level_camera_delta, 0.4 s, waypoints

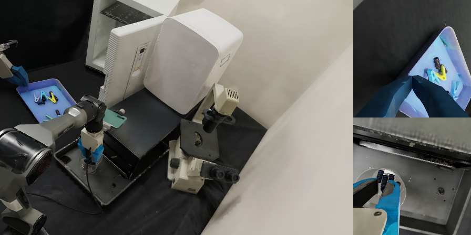R -41 839 542, 6 99 15, 92 0 -40, 18. L -404 852 858, 57 81 14, 81 -59 5, 0. Camera 900, 25 67 70, 94 -35 0

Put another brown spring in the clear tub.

R482446510510491495499 L497503500500500502500
